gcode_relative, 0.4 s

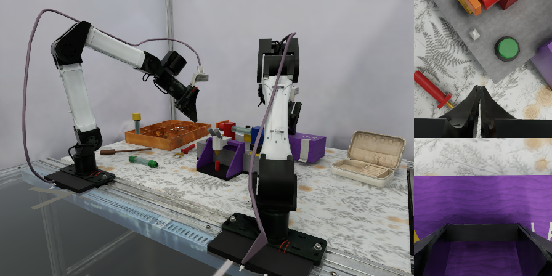R 569 -146 103, 83 -12 -55, -13 -99 2, 60. L 343 125 159, 54 -54 -65, -71 -71 1, 2. Camera -482 -471 350, 81 53 -26, 55 -84 -1

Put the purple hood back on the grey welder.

T1 G91 G1 X-0.2 Y2.9 Z38.5 A0.5 B-1.4 C-0.2 S18.6
T2 G91 G1 X0.0 Y0.0 Z0.0 A0.0 B0.0 C0.0 S0.9
